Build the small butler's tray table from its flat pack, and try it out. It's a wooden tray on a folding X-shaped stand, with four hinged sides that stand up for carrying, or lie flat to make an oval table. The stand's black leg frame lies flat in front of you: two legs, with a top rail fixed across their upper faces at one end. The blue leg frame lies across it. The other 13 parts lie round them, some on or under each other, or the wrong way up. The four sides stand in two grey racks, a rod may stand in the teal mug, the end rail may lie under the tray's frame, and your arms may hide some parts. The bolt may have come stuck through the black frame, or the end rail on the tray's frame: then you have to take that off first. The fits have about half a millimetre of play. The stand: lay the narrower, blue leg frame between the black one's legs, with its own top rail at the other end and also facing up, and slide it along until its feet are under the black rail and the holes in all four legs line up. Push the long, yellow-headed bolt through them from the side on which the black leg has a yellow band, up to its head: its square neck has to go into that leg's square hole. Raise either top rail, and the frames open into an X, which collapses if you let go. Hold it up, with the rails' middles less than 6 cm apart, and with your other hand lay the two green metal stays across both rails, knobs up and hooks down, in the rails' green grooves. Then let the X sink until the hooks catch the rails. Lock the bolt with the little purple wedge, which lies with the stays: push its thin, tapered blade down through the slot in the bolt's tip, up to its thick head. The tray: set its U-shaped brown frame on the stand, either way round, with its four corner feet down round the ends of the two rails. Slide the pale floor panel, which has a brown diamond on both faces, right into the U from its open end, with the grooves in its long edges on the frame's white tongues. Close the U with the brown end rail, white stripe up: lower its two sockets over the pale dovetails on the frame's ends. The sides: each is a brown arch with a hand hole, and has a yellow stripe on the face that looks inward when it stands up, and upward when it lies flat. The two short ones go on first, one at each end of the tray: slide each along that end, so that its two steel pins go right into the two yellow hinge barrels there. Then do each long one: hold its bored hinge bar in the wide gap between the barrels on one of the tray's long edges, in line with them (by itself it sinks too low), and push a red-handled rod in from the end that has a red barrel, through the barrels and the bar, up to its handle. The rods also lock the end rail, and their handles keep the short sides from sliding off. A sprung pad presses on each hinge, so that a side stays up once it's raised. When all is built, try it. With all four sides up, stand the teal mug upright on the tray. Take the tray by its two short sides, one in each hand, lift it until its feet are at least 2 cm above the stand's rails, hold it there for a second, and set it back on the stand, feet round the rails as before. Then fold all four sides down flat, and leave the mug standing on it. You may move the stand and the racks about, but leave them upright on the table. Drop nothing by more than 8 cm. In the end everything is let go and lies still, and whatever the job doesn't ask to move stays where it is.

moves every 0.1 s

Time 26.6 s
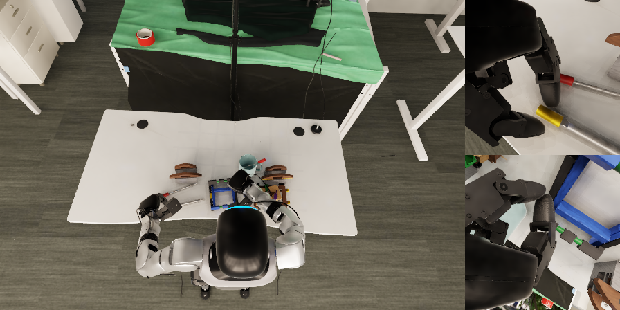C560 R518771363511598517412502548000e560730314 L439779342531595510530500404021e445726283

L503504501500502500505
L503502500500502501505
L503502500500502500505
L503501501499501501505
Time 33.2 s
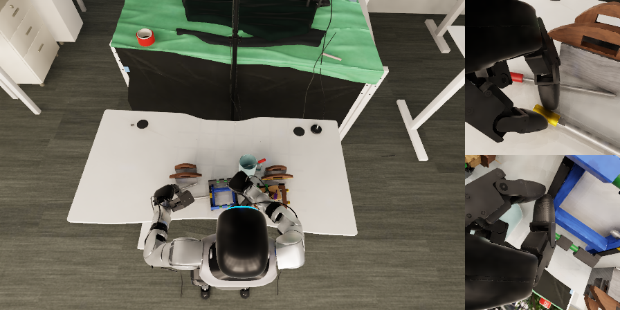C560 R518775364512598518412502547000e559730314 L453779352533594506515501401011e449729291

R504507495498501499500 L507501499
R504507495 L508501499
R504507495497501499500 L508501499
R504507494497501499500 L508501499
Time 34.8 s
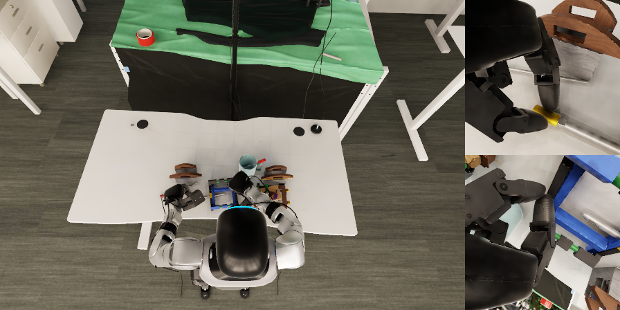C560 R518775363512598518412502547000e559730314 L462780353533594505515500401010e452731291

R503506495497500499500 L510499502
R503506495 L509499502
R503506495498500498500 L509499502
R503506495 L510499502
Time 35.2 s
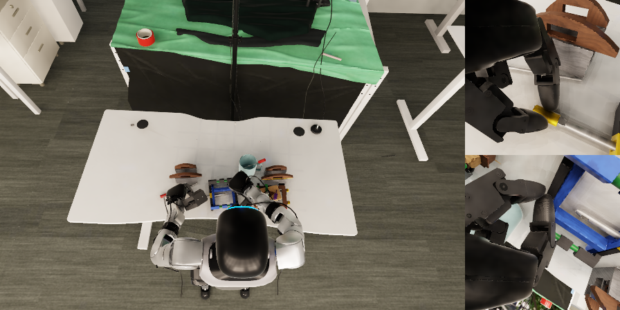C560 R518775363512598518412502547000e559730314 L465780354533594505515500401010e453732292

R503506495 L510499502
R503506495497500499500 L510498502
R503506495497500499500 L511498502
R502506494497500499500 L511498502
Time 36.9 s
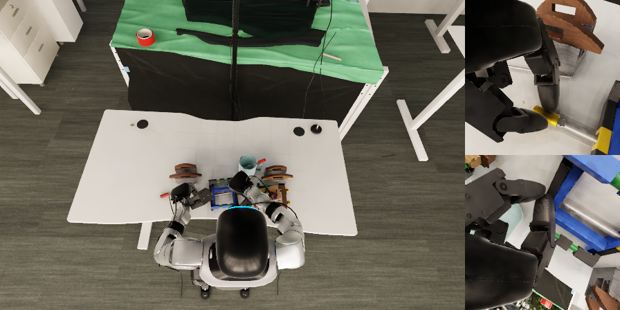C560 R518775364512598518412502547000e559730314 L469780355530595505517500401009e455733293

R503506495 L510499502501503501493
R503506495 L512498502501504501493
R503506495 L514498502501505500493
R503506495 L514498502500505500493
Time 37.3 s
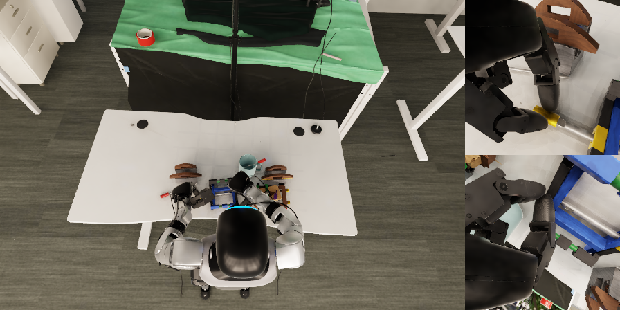C560 R518775364512598518412502547000e559730314 L470780355528596505516500401009e456733294

R503506495 L516498502500505499493
R503506495 L518498502501505499493
R503506495 L519497502501506498494
R503506495 L521497502501506497494
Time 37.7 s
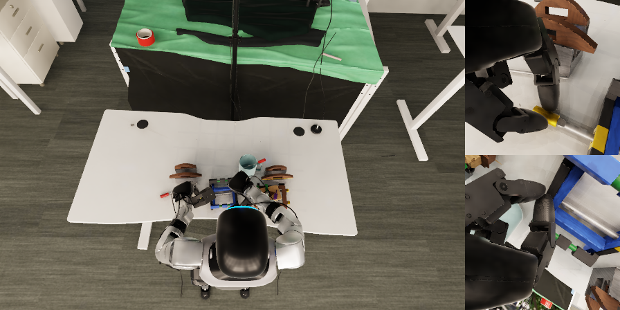C560 R518775364512598518412502547000e559730314 L470780356525597504516500401009e456733294

R503506495 L523497502501506497494
R503506495 L525497502501505496494
R503506495 L527498502501506496494
R503506495 L529498501501506495494
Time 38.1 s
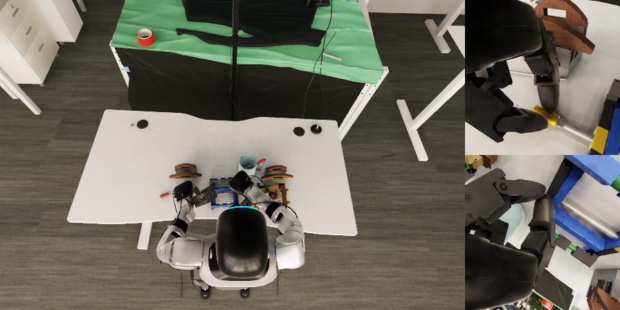C560 R519775364513598518412503548000e559730314 L470780357523597505518501402009e457734295

R502506494 L530498501501507495494
R501506494 L528498500501507495494
R500506493 L524497499501507495494
R499506493 L524497499500507494494
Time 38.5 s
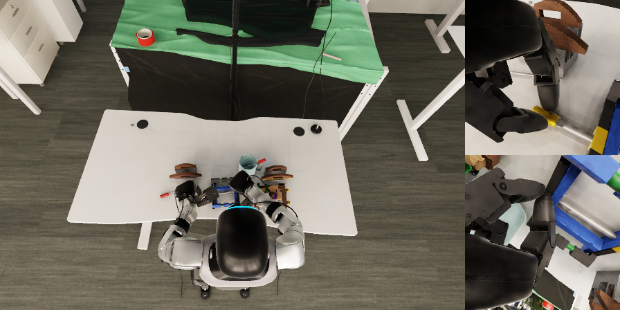C560 R519775364513597518413503549000e559730314 L472780357523597506518502402009e458734296

R499506493 L523497499500507494494
R499506493 L523498499500507494494
R499506493 L523498499501507494494
R499506493 L523498499501507494494
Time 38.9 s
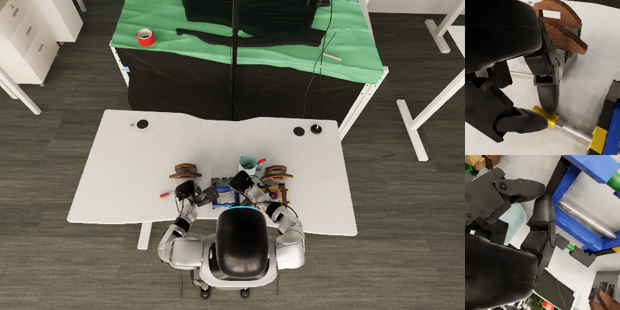C560 R519775364513597518413503549000e559730314 L472780357523597506518502402009e458734296

R499506493 L523498499500507494494
R499506493 L522498501500507497494
R499506493 L521498504500507500494
R499506493 L523498504501507500494
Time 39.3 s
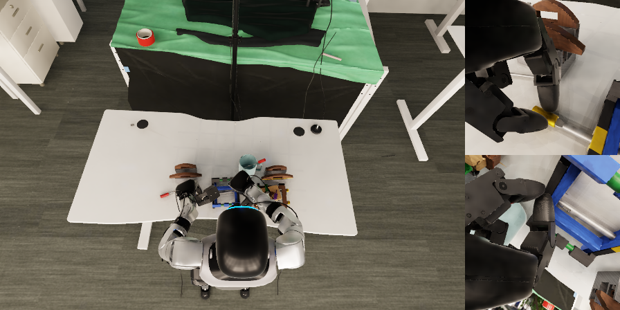C560 R520775364514597518413503549000e559730314 L472780358521598505517502401009e459734297

R498506493 L525498502501507499494
R498505492 L528498501501507497494
R498506492 L530499500500507496494
R498506492 L532499500500507495494
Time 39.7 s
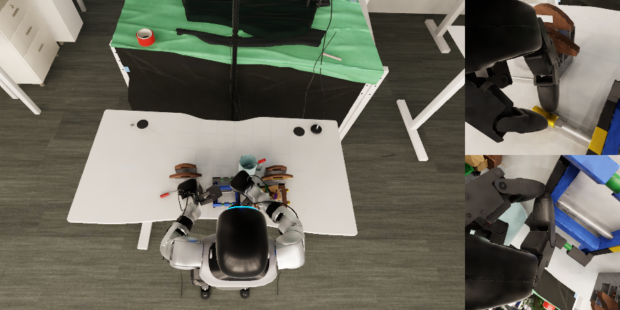C560 R520775364514597518413504549000e559730314 L473779359517598506518503402009e460734298

R497505492498498500500 L533499499500507494494
R497505492498498500500 L532499499500508494494
R496505492497498501500 L530499498500509493494
R496505492497498501500 L528499497499509494494
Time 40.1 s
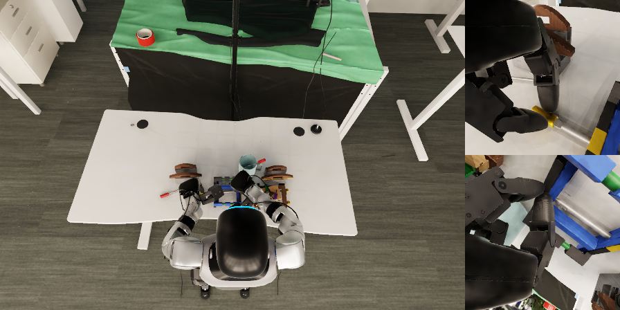C560 R520775365515597518413504550000e560730314 L474779360516598507518504402008e461734299

R495505492497498501500 L527499497499508494495
R495505491497498501500 L527499497499508494495
R495505491497498501500 L527499497500508493495
R495505492497498501500 L527499497500508493495
R495505492497498501500 L527499497500508493495
R495505491497498501500 L525499499500508495495
R495505491497498501500 L524499501500508496495
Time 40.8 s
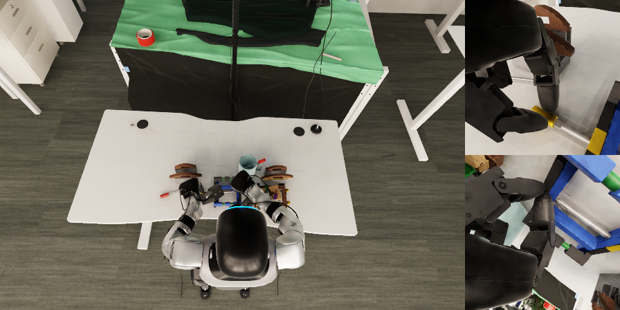C560 R520775365515597518413504550000e560730314 L474779360516598507518504402008e461734299

R495505491497498501500 L522499503500508498495
R495505491497497501500 L521499503500508499495
R495505491497497501500 L524499502500508498495
R494505491497497501500 L527500500500507497495
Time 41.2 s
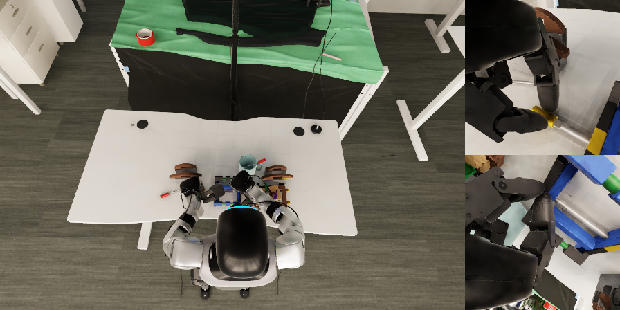C560 R521775365515597518413504550000e560730314 L475779362513599506517504402008e462734301

R494505491497497501500 L529500499500507496495
R494505491497497501500 L531500498500507495495
R494505491497497501500 L533500498500508494495
R494505491497497501500 L535500498499508494495
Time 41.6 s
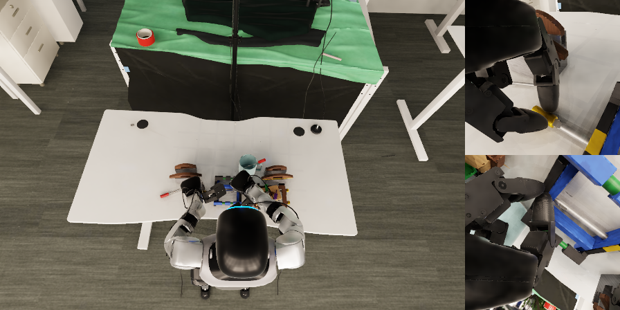C560 R521775365515597518413504550000e560730314 L475779362510599508519506402008e463734301

R494505491497497501500 L534500497499509493495
R494505491497497501500 L534500496499509493495
R493505491497497501500 L533500496499510492495
R493505491497497501500 L533500496499510492495
R493505490497497501500 L533500496499510492495
R493505490497497501500 L533500496499510492495
R493505491497497501500 L533500496499510492495
R493505491497497501500 L533500496499510492495
R493505491497497501500 L531500497499510493495
R493505491497497501500 L529499499499509495495
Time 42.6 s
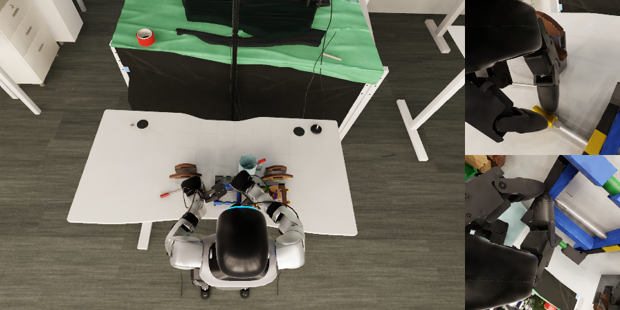C560 R521775365515597518413504550000e560730314 L475779363509599508519506402008e463734302

R493505491497497501500 L527499500500509496495
R493505490497497501500 L524499501500509496495
R493505490497497501500 L523499501500509497495
R493505490497497501500 L522499502500508497495
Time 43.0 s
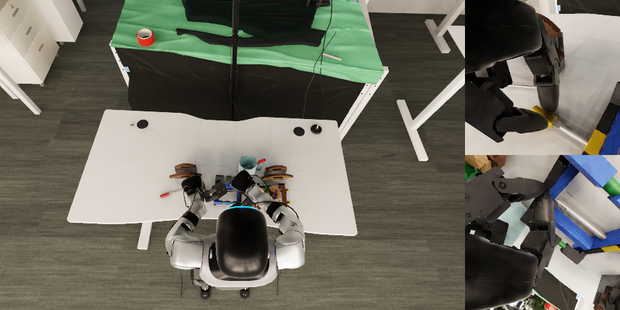C560 R521775365515597518414504550000e560730314 L475779363508599508518506402008e464734302

R493505490497497501500 L525500501500507497495
R493505490497497501500 L528500500500507496495
R493505490497497501500 L530500498500507496495
R493505490497497501500 L532500498500508495495
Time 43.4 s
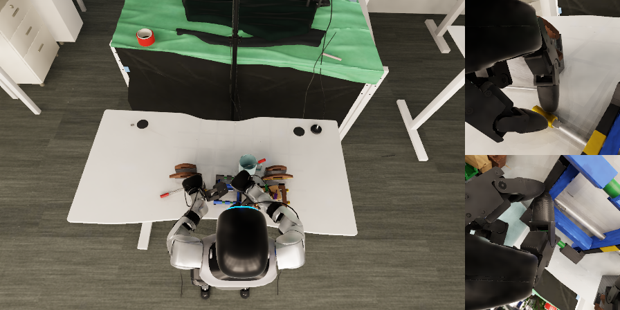C560 R521775365516597518414504550000e560730314 L475779364506599509519508402008e465734303

R492505490497497501500 L534500498500508495495
R492505490497497501500 L536500497499509494495
R492505490497497502500 L535500497499509493495
R492505490497496502500 L535500497499510493495
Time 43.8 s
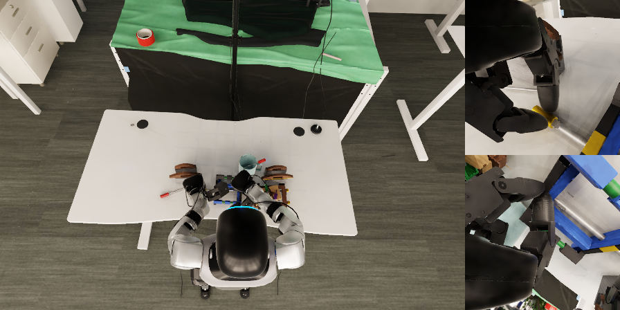C560 R521775365516597518414505551000e560730314 L475779364503599510520509402008e466734304

R492505490497496502500 L535500497499510492495
R492505490497496502500 L535500496499510492495
R492505490497497501500 L534500496499510492495
R492505490497497501500 L534500496499510492495
R492505490497497501500 L535500496499510492495
R492505490497497502500 L534500496499510492495
R492505490497497502500 L532500497499510493495
R492505490497497501500 L530500499499510494495
R492505490497497501500 L527500500500510495495
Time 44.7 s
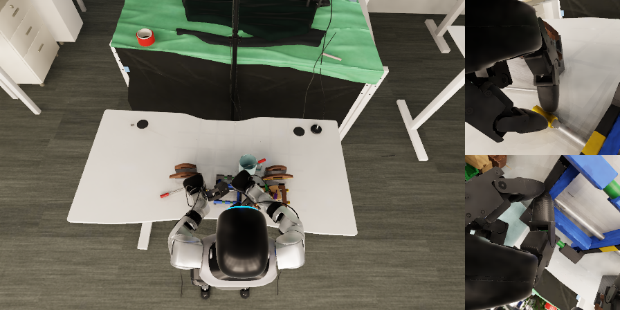C560 R521775365516597518414504550000e560730314 L476779365503599510520509402008e466734304

R492505490497497502500 L525500500500509496495
R492505490497497502500 L523499501500508497495
R491505490497496502500 L521499501500508498495
R492505490497496502500 L524500500500508497495
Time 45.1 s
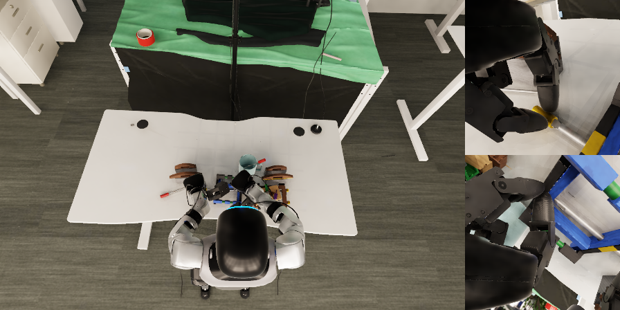C560 R521775365516597518414504551000e560730314 L476779365502600510519509402008e466734304

R492506489497496501500 L525500499500507497495
R492505489496497501500 L525500499500507496495
R492505490496497501500 L524500498499507496495
R492505490497497501500 L524500498499508495495
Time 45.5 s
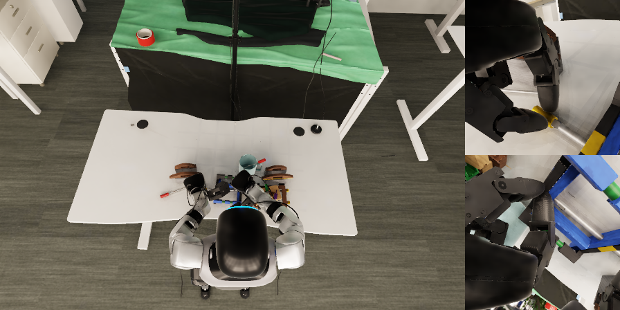C560 R521775365516597518414504550000e560730314 L476779365501599510519510402008e466734305

R491505490497497502500 L524500498499508495495
R491505490497497502500 L524500499500508495495
R492505490497497501500 L524500499500508495495
R492505490497497501500 L524500499500508495495
R493504492497497501500 L524500498499507495519
R495503494498498501500 L524500498499507495519
R496502495 L524500498499507495514
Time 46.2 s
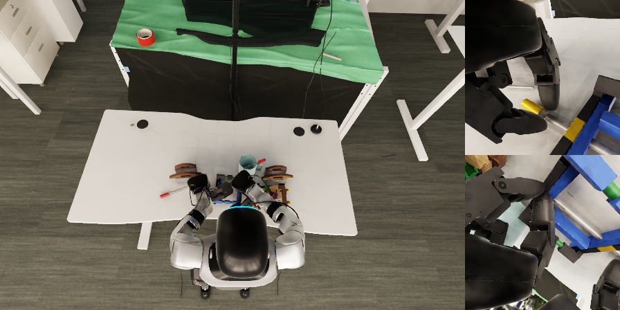C560 R521775365515597518414504550000e560730314 L482779365506599509514508401013e467734305

R498501498499500500500 L511499499500504498510
R499500498 L498496501500501500507
R500498499500500500500 L498494501500501499506
R501496499502500500500 L498495500498505493506
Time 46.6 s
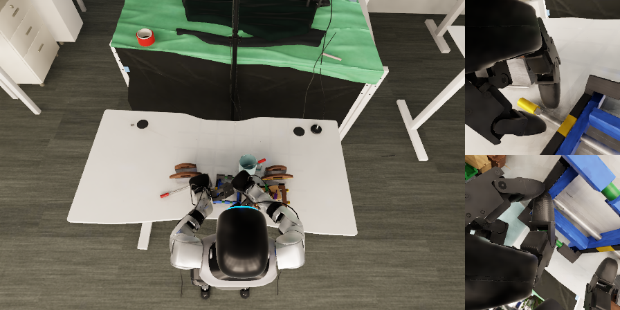C560 R521775364515597518413505550000e560730314 L482778365508599508511507401016e466734305

R501494500503499499500 L498497499497508488506
R503493501507499498500 L497499499496510484505
R505494501510499496500 L498500498496511482505
R506494501513498495500 L497500497495511482505
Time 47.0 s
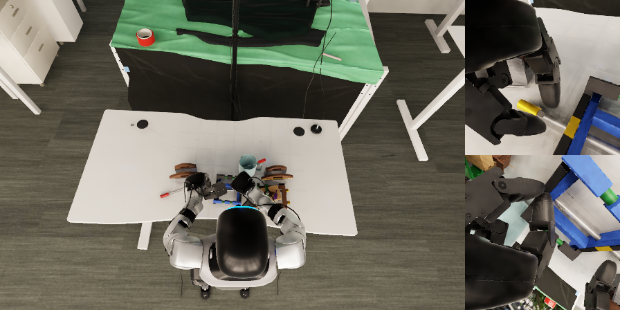C560 R522774364518595525413504549000e562731313 L481778365525597502499502400017e462732305

R506493502516497494500 L496499498496510482505
R504495502511498496500 L498498499497506487505
R501496501506499498500 L499498501499502493505
R500497501 L499498501500500497505
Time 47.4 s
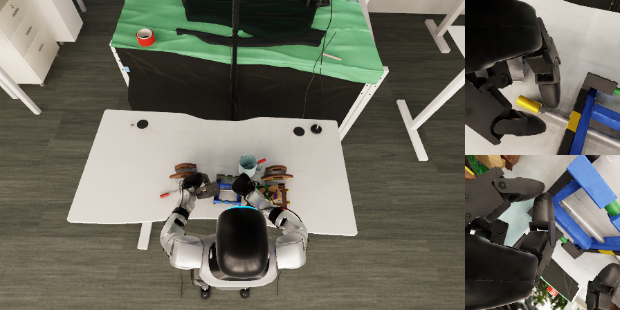C560 R523773364521591535412503547000e563731311 L481779364537593496491499400017e459731305

R500498501 L498498502500499499505
L498498502500499499505
L498499502500498499505
L498499501500499499505
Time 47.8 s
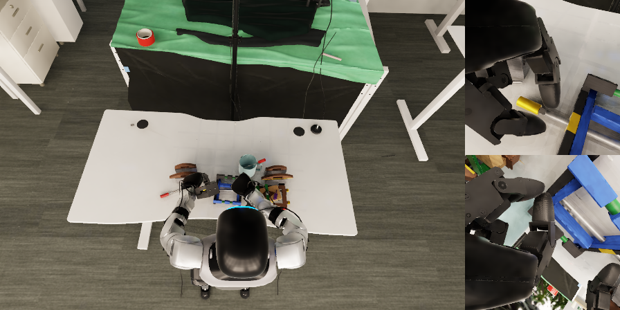C560 R523772364521591535412503547000e563731311 L481778365537593496492499400017e459731305

L499499501500499500505
L500500501500500500505
L500500500500500500505
L500500500501500500505
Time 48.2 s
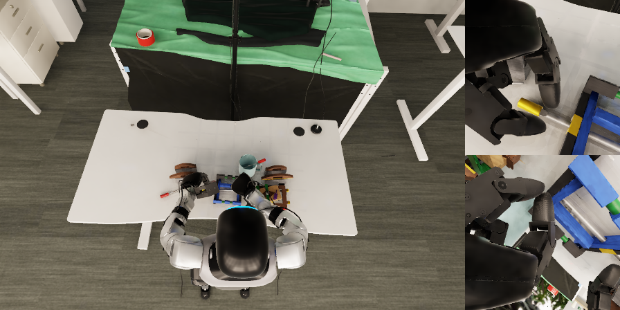C560 R523772364522591536412502547000e563731311 L480778365537593497492499400017e459730305

L501500500501500500505
L500500499500500500505
L500501499500500500505
L500501499500500500505
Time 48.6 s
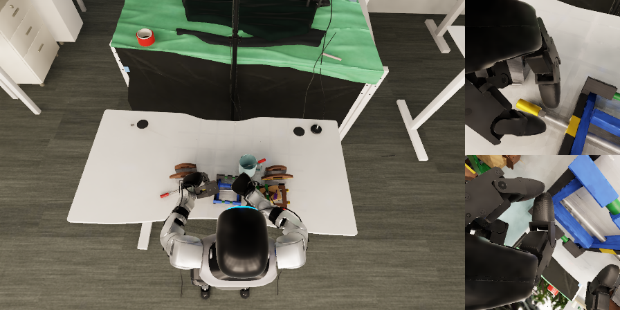C560 R523772364521591536412502547000e563731311 L481778365538593497492500400017e459730305

L499501499499500500505
L499501499499500500505
L499501499500500500505
L500501500500500500505
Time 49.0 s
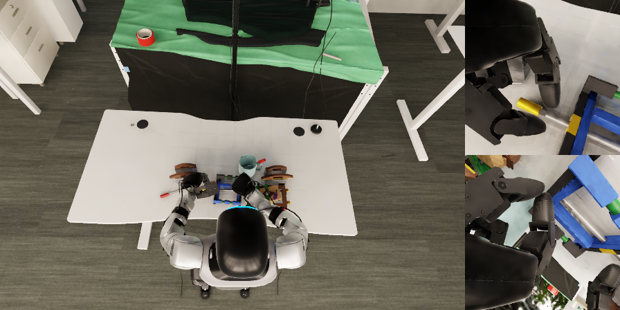C560 R523772364521591536412502547000e563731311 L481778365538593497492500400017e459731305

L500500500500500500505
L500500500500500500505
L500499501500500500505
L500499501500500500505
R501502500 L500499500507498502505
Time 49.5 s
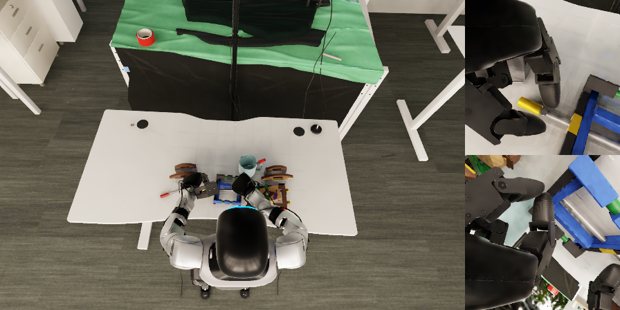C560 R523772364521591536412502547000e563731311 L480778365538593498493500400017e459731305

R502505501 L499499500514496504505
R502506501 L500499499519495505505
R503507500 L499498500520495506505
R501505499499500499500 L499498501517496505505
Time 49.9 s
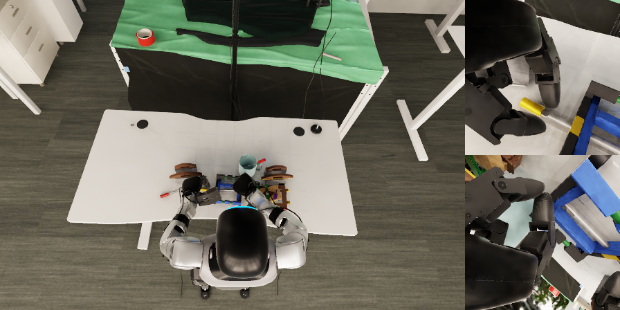C560 R524774364522591536412502548000e563731311 L480778364533593518499519402017e459733300

R500505497 L496499501514497504505
R499505497 L494501501508499503505
R499504496 L493503501504500502505
R499503497 L494504500501501501505
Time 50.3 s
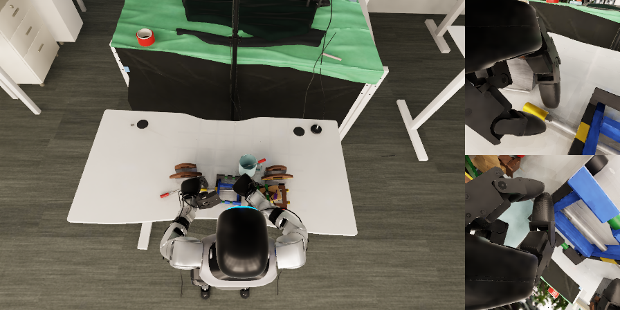C560 R525775364523591535412503548000e563732311 L478779365530591527500528404017e459734298

R499503497498500499500 L494504501501501501505
R499503498 L494503502501501501505
R499504497 L496505501500500501505
R500504496 L498506500500500500505
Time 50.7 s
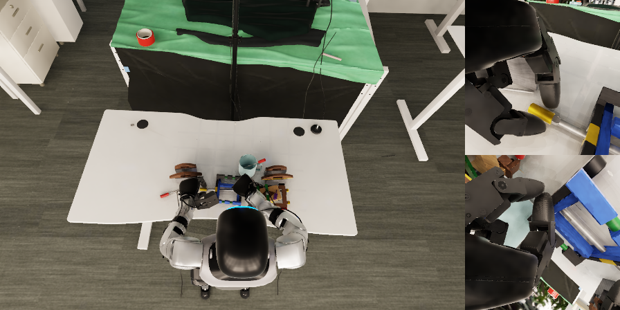C560 R525775364523591535412503548000e563732310 L476780365529592528500529404017e459733299

R500504497 L499505500500500500505
R499504496 L501502500500501500505
R499504496 L501501500500501500505
R499504497 L502500500500501500505
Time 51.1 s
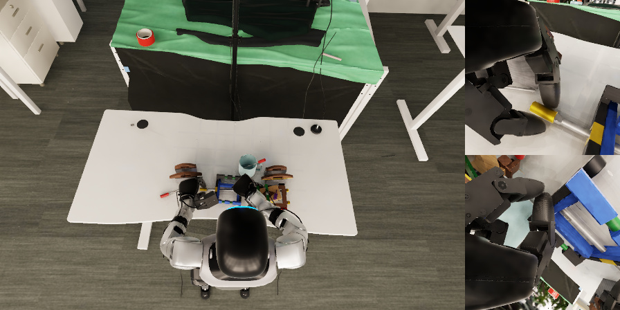C560 R525775364523591535412503548000e563732310 L476781365529592527500529404017e460733300

R499504497 L502500500500500500505
R500504497 L502500500500500500505
R500504497 L502500500500500500505
R500504497 L501501499500501500505
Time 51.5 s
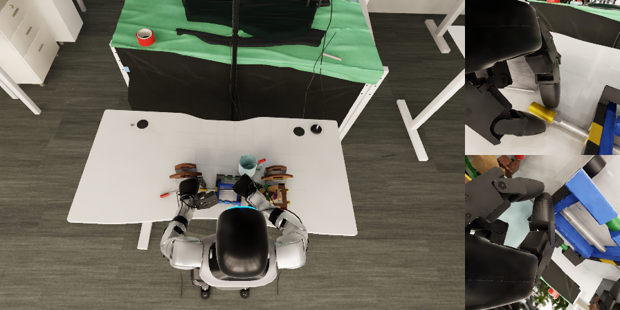C560 R525775364523591535412503548000e563732310 L476781365529592528500529404017e460733300

R500504497 L501501499500501500505
R500504497 L501501499500501500505
R500504497 L499500500500500500505
R500504497 L500500500500500500505
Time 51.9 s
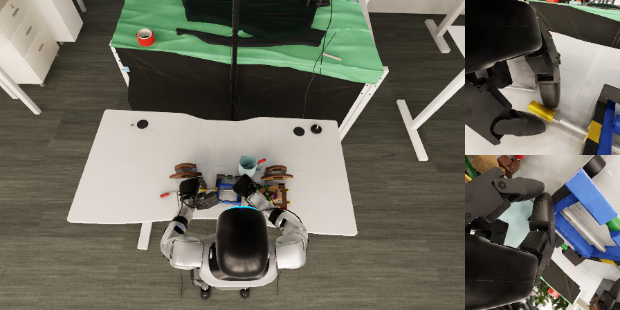C560 R525775364523591535412503548000e563732310 L476781365529592527499529404017e460733300

R500504497 L500500500500500500481
R500504497 L500500500500500500481
R500504497 L500500500500500500488
R500504497 L500500500500500500492
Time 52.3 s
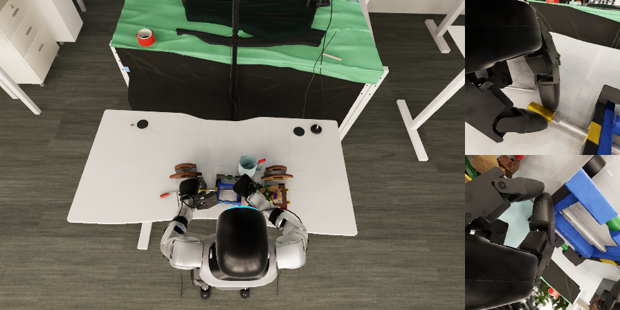C560 R525775364523591535412503548000e563732310 L476781365529591528499529404011e460733300

R500504497 L500500500500500500492
R500504497 L500500500500500500492
R500504497
R500504497
R500504497
R500504497
R500504497
R500504497
R500504497
R500504497
R501504497 L498500500
R500504497 L497500500
R500504497 L496500501500501501492
R501504497 L496499502500502501492
R501504497 L497499503500504502492
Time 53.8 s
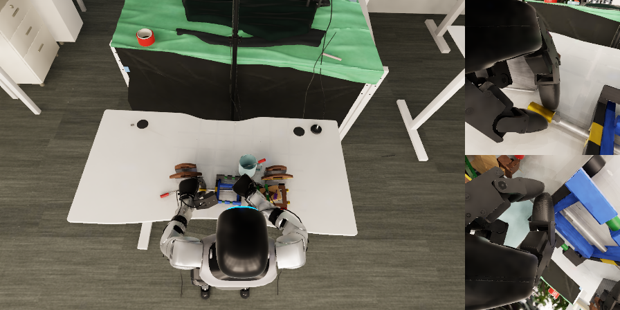C560 R525775364523591535412503548000e563732310 L476781366530592527497529404011e459733300

R500504497 L498499503500505502492
R500504497 L498499503500503502492
R500504497 L499499502
R501504497
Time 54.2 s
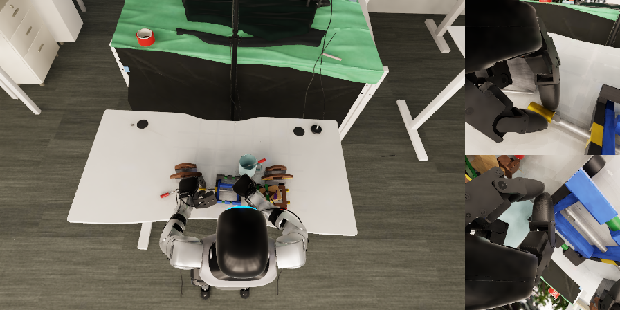C560 R525775364523591536412503548000e563732310 L475780366529592526494529404011e459732302

R501504497
R500504497
R500504497
R501504497
R500504497
R500504497
R501504497
R501504497 L501500500
R500504497 L502500500
R500504497 L504500500
R501504497 L506500500
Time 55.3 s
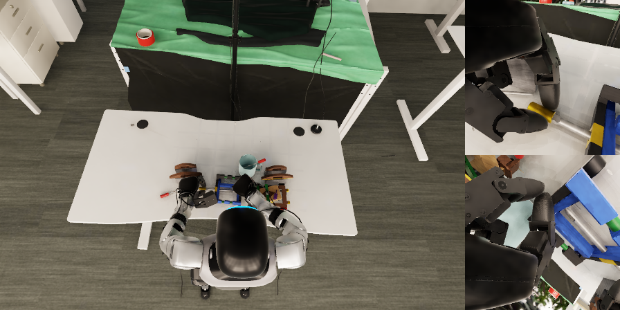C560 R524775364522591536412503548000e563732310 L475780367528592526494529404011e459732302

R501504497 L508500499500501499492
R501504497 L509500499
R501504497 L511500498
R501503497 L511501498
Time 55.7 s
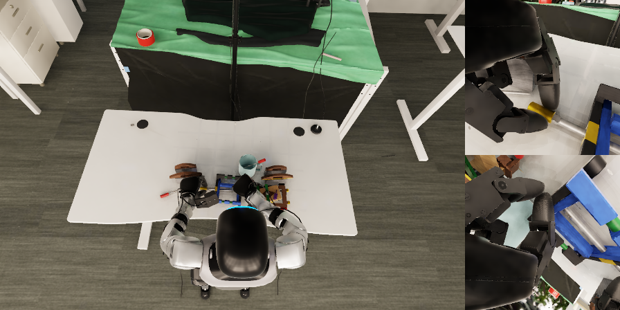C560 R524775364522591536412503548000e563732310 L477780367528593526494529404011e460732302

R501504497 L512500498
R500504497 L514501498
R500503497 L515500497
R501504497 L516500497500502498492
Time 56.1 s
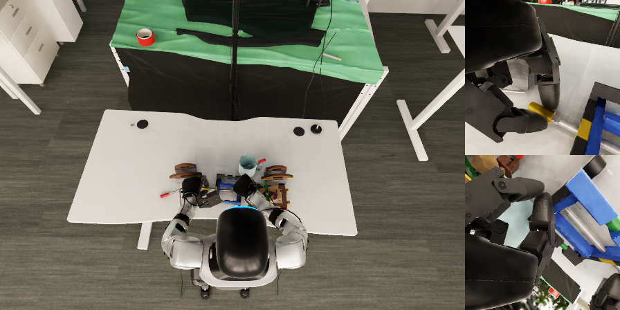C560 R524775364523591536413503548000e563732310 L479780367527593526494529404011e461733302

R501504497 L514500497
R501504497 L512501497
R501503497 L510501497
R501503497 L509501497500502498492
